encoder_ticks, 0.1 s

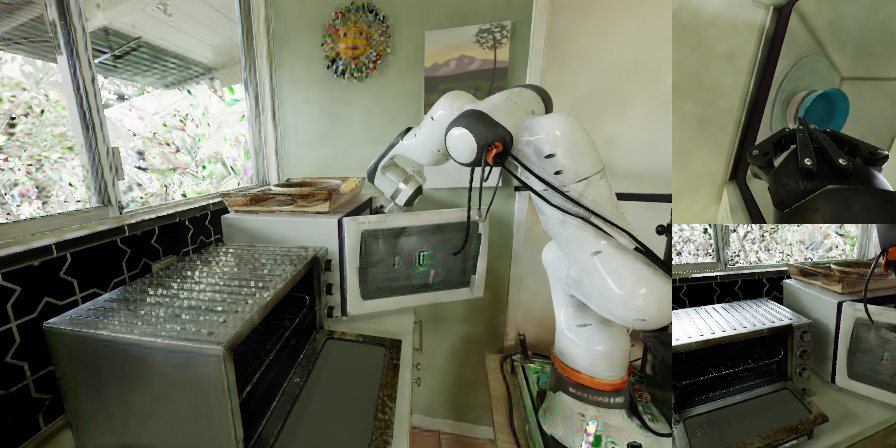R joints 14 22 -59 -114 73 120 -20, 579 -322 136, 60 27 -75, 69 31 66, 3. Camera 239 661 476, 37 -90 -22, -93 -37 -4
2209,2301,1376,750,2883,3418,1824,3

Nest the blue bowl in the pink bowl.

2211,2331,1383,770,2886,3433,1854,0
